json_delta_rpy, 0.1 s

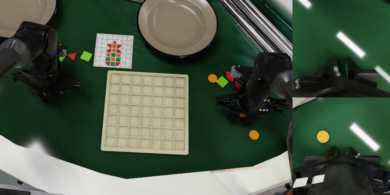R 303 -256 14, -26 0 -97, 0 100 0, 18. L 290 240 16, -24 0 -97, 0 100 0, 17. Camera -7 -1 865, 37 0 -93, 12 -99 5

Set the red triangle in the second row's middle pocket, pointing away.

{"left": {"position": {"x": 2.4, "y": 0.1, "z": 0.6}, "rotation": {"roll": 0.0, "pitch": -0.2, "yaw": 0.0}}}
